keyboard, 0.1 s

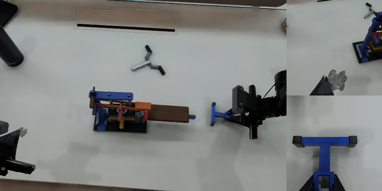R 271 739 275, -66 74 8, 19 5 98, 21. L -275 535 154, 18 57 80, 97 1 -23, 0. Camera 765, 0 91 42, 100 0 0

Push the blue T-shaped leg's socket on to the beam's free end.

R> a4 r8 s1 k6 e6 j1 x21 L> d9 r24 w8 i1 j1
